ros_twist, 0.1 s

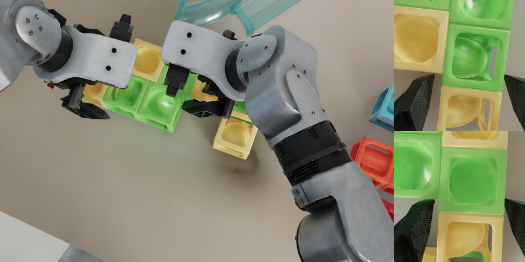R 308 63 25, -6 51 -86, 100 9 -2, 64. L 258 153 29, 6 -44 -89, -99 -15 1, 66. Camera 126 -17 678, 19 8 -98, 39 -92 0

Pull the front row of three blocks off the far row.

right_twist: {linear: {x: 0.005, y: -0.002, z: 0.004}, angular: {x: 0.00, y: 0.00, z: 0.00}}
right_gripper: {position: 0.063}
left_twist: {linear: {x: -0.002, y: -0.001, z: 0.005}, angular: {x: -0.02, y: -0.01, z: 0.00}}
left_gripper: {position: 0.065}
